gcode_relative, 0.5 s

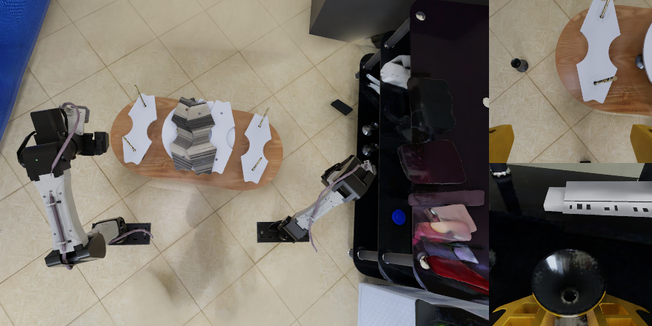R 250 -702 132, 9 -92 -37, -99 -10 3, 19. L 275 349 470, 48 -2 -87, -3 -100 1, 80. Camera -14 -4 1370, 24 -12 -96, -1 -99 12

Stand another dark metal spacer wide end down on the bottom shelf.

T1 G91 G1 X5.3 Y-21.1 Z-11.4 A0.0 B-1.4 C-0.4 S59.6
T2 G91 G1 X0.0 Y0.0 Z0.0 A0.0 B0.0 C0.0 S80.0
